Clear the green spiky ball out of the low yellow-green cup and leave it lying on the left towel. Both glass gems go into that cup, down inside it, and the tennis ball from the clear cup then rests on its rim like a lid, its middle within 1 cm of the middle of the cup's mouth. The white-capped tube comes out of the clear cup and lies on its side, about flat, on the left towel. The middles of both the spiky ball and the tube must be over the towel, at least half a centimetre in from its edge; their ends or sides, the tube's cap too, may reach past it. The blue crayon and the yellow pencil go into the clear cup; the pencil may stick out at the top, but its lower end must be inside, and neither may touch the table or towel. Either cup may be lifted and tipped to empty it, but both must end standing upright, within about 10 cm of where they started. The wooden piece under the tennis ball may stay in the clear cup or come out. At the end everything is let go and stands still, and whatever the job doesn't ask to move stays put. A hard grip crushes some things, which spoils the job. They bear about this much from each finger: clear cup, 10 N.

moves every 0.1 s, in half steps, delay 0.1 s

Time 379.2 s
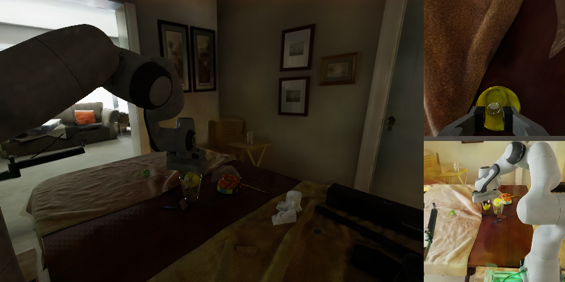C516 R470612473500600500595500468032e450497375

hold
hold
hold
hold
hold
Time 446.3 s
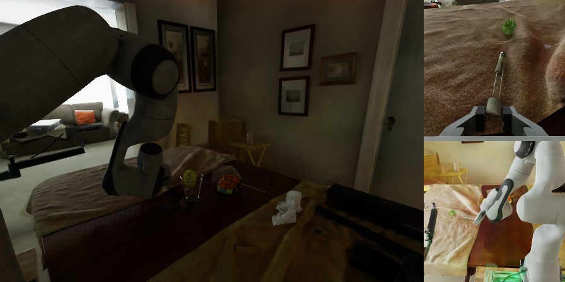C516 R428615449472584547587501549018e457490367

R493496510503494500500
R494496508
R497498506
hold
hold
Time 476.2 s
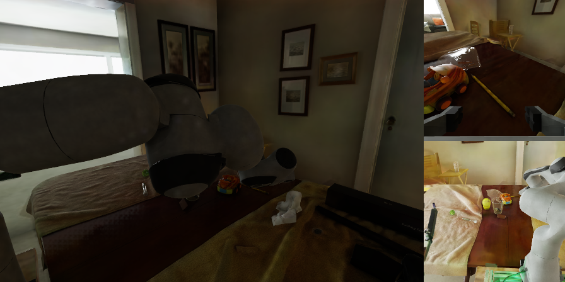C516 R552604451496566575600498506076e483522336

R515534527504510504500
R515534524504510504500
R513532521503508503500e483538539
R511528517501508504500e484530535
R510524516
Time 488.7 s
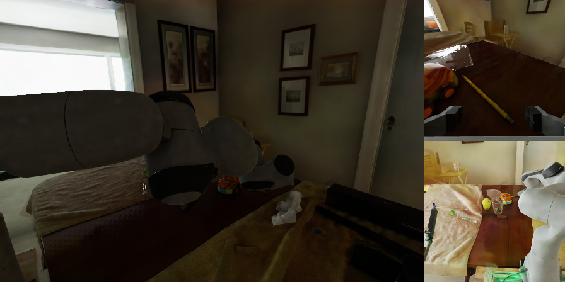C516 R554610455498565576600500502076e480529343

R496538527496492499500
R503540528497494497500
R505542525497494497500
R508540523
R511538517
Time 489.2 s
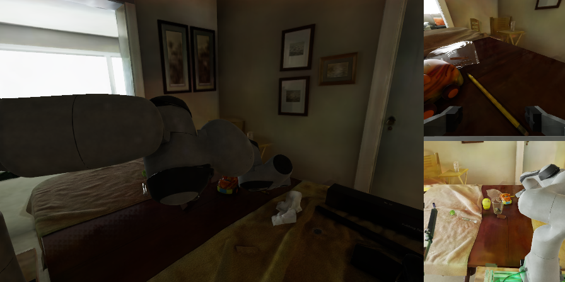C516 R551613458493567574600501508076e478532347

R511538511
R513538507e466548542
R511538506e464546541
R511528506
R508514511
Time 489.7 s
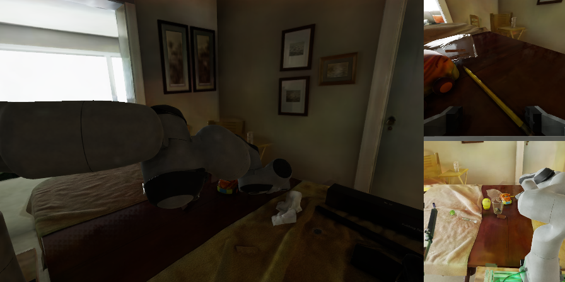C516 R552619458493569572600501508076e476536350

R507508513507498499500
R506506511507498499500
R507508510507498499500
R507510510507500499500
R504510510507500499500
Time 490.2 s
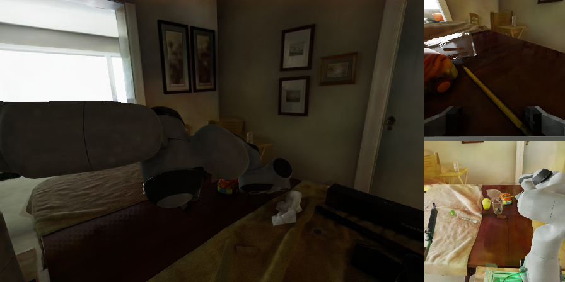C516 R552618459493569572600501508076e475537352

R504510510507500499500
R504510510507500499500
R504510510507500499500
R504508510507500499500
R504508510507500499500
R504508510507500499500
R504508510507500499500
R504508510507500499500
R508506509506500497500
R511504506506500497500
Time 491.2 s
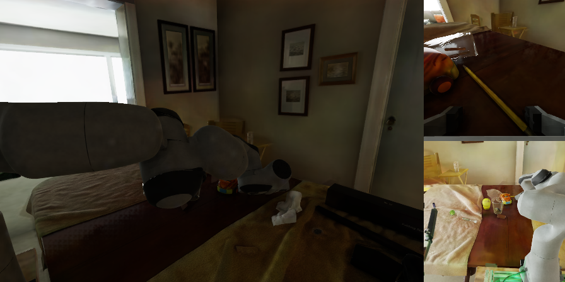C516 R551619459492568573600502509076e474538352

R513502504e486522511
R513502504
R514502503
R516502502e489518508
R516502502
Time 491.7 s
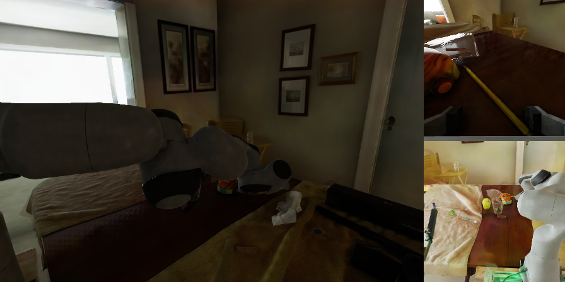C516 R551619460491568573599501511076e474538353

R514502500503504497500
R516502499e491514506
R516502499
R516502499
R514502497
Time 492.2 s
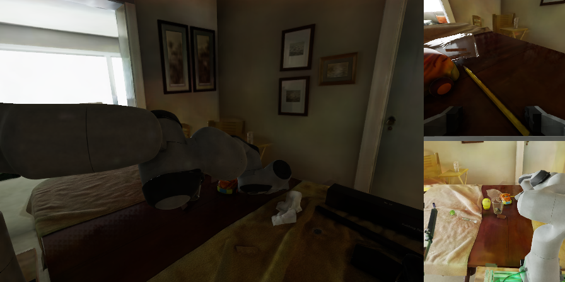C516 R551619460491568573599501511076e473539353

R516502496
R516502496
R516502496
R516502496
R516502496
R516502496
R516502496
R514502494
R514502494
R514502494e496510501
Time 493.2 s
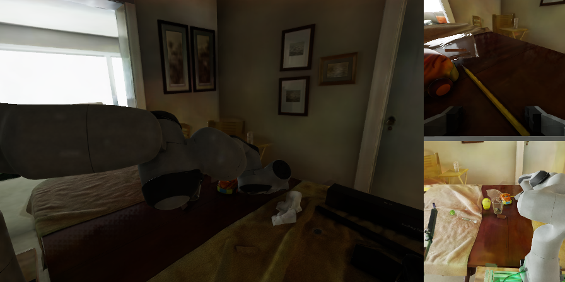C516 R551619461492567573599501510076e473539354

R514502494
R514502494
R514502494
R514502494
R516502493
R516502493
R514502492
R514502492
R514502492
R514502492
R514502492
R514502492
R514502492
R514502492
R514502492
R514502492
R514502492
R514502492
R514502492
R514502492
R514502492
R514502492
R514502492
R514502492
R514502492
R514502492
R514502492
R514502492
R514502492
R514502492
R514502492
R514502492
R514502492
R514502492
R514502492
R514502492
R514502492
R514502492
R514502492
R514502492
R513502493501504499495
R509500494501504499495
R509500494501504499494
R509500494501504499494
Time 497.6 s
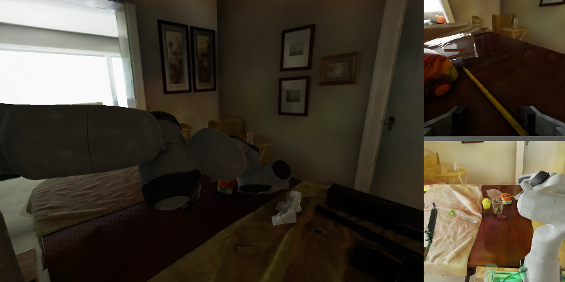C516 R551619461492567573599501510067e473540354

R507498493501504499494
R507498493501504499494
R507498493
R509498492501504499494
R509498492501504499495
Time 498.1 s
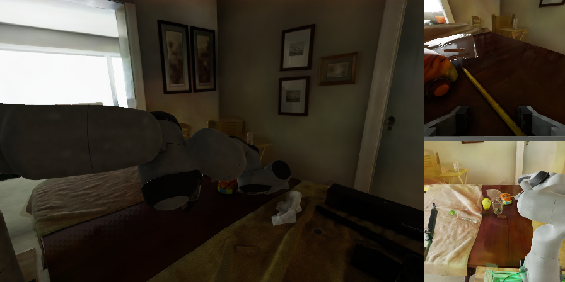C516 R551619461493567574600500510052e472540354

R507498493
R506498492
R506498492
R506498492e503496497
R506498492e503496497
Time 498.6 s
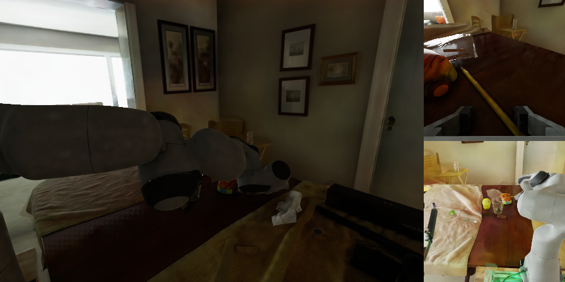C516 R551619461493567574600500509050e472540354

R506498492500502500495e504492496
R506498492499502499495e504492496
R506498492499502499495
R506498492
R506498492
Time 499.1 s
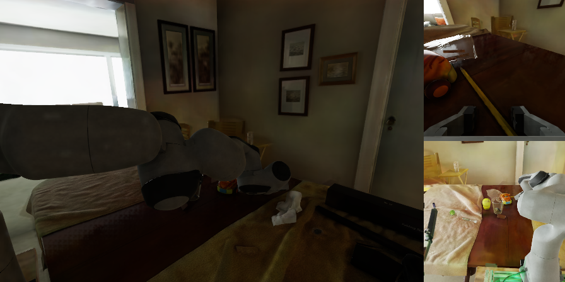C516 R551619461493566575600501509042e472540354

R506498492
R507498490
R506498492
R506498492
R507498490
R506498492
R506498492
R506498492
R506498492
R506498492
R506498492
R506498492
R507498490
R506498492
R506498492
R506498492
R506498492
R506498492
R506498492
R506498492
R506498492
R506498492
R506498492
R506498492
R506498492
R506498492
R506498492
R506498492
R506498492499500499495
R506498492499500499495
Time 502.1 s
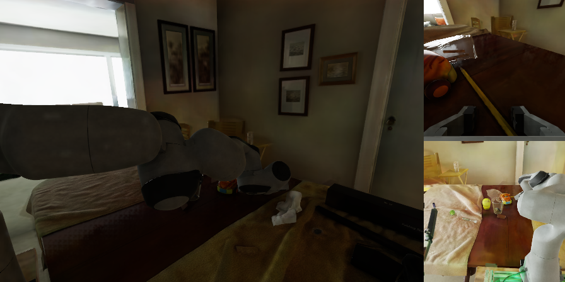C516 R551619461493566575600501509042e472540354

R506498492499500499495
R506498492497502500496
R500500500500500500494
hold
R500500500500500500508
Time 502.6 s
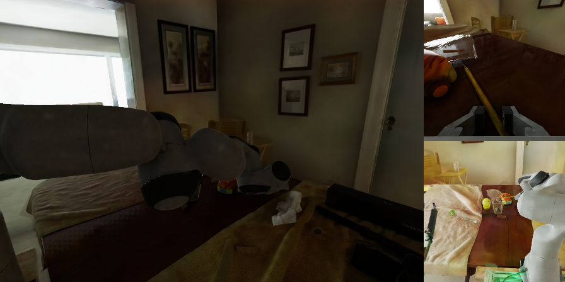C516 R551619461492566575600501510026e472540354

hold
hold
hold
R503500497
R503500497
hold
hold
R503500497
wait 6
R503500497
hold
R503500497
hold
R503500497
R503500497
hold
R503500497
hold
R503500497
R503500497
R503500497
hold
R503500497
hold
R503500497
R503500497
R503500497
R503498497
R503498497
R503498497500502500495
R503498497500502500495
R503498497500502500495
R503498497
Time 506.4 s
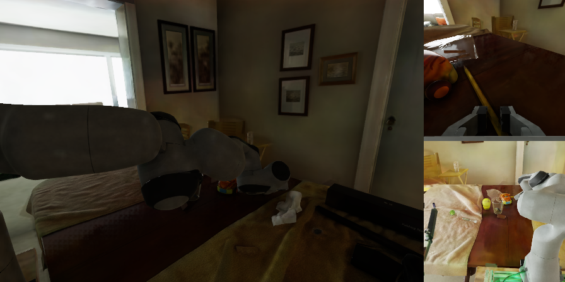C516 R551619462492566575600501510018e472540354

R504498496
R504498496
R504498496
R504498496500502500495
R504498496500502500495
R504498496
R504498496
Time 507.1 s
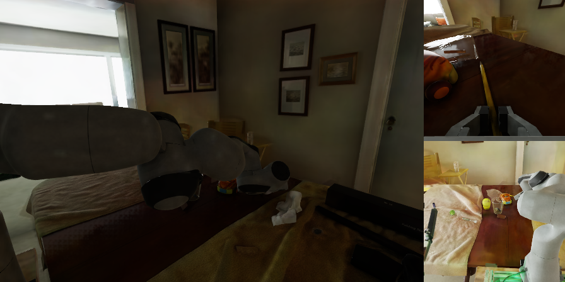C516 R551619462492566575600500510011e472540354

R506498494
R506498494
R506498494
R506498494
R506498494
R506498494
R506498494
R506498494500502500495
R504498496500500500495
R506498494500500500495
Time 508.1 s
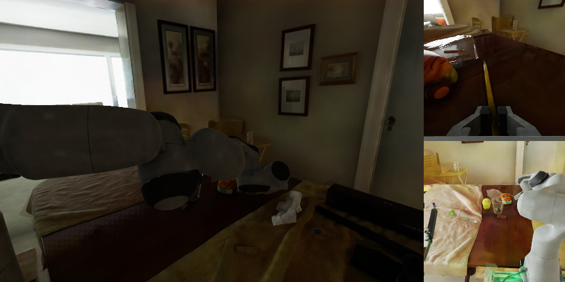C516 R551619462492566575600501510008e472540354

R506498494500502500495
R506498494500502500495
R506498494500502500495
R506498494500502500507
R506498494
R506498494
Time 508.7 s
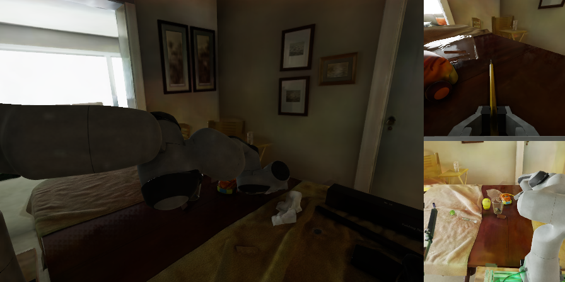C516 R550619462492566575600501510007e472540354

R506498494
R506498494
R506498494
R506498494
R504498496
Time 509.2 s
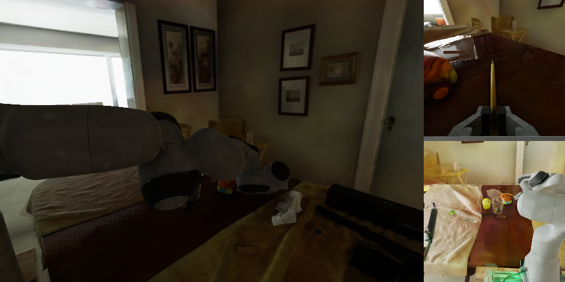C516 R551619462493566575600500509007e472540354

R503498494
R501498496
R501498496
R501498496
R501498496
R501498496
R501498496
R501498496
R501498496
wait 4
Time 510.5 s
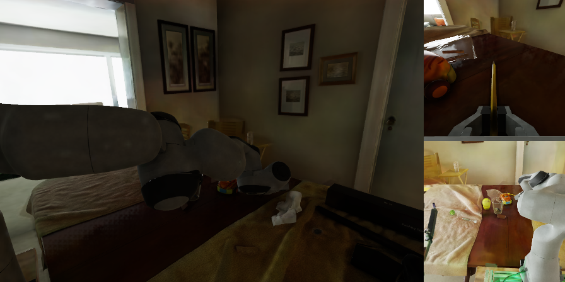C516 R552619461493566575600500508007e472540354

hold
hold
hold
hold
hold
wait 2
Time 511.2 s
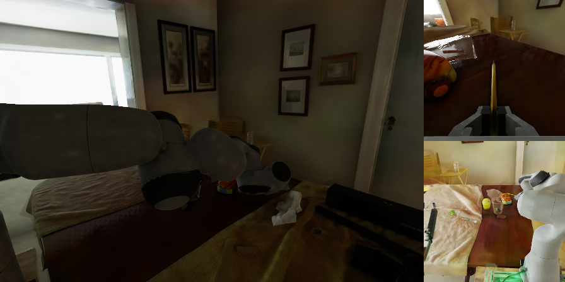C516 R551619461493566575600501508007e473539354

hold
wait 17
R494466491497500500500
R487434482496500499500
R461400471484504498500
R432376460473508501500
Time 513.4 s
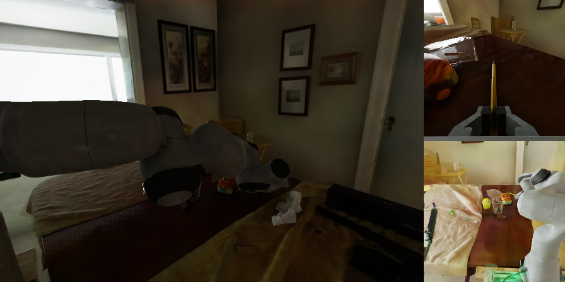C516 R551614461495567574600498509007e474530352

R406368450462512504500
R389368441456514504500
R383372436452516503500
R383376433452518503500
R384378437453520501500
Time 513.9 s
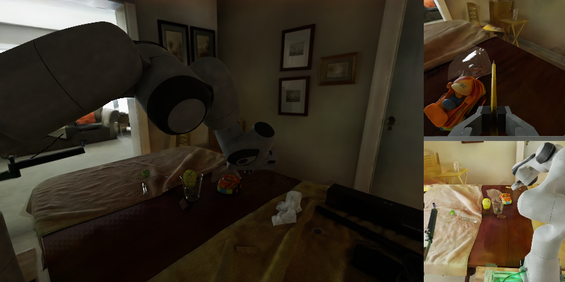C516 R536590456498582557600500503007e471495350

R386376444455520500500
R384376448455518503500
R384376451455518503500
R387378454458518503500
R389380455458516503500
